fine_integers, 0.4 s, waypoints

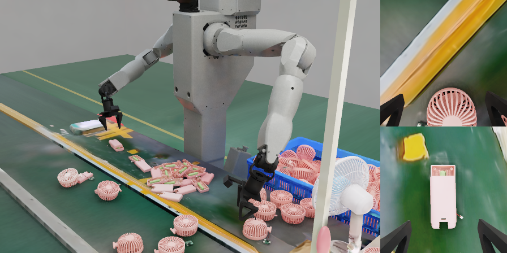R 401 -295 106, 3 45 -89, 100 -4 1, 73. L 341 736 99, 31 -22 -93, -60 -80 -1, 89. Base. Head 21 62. Camera 1189 1745 895, -50 -80 -34, -85 53 0
40138,-29541,10572,-20046,-19307,-4969,7285,34073,73613,9881,28270,-9358,5601,8932,0,0,0,3606,10844

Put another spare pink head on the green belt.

40149,-29554,10573,-20053,-19305,-4972,7322,31217,74843,9939,27752,-10508,5268,9000,-19,8,5,3606,10850
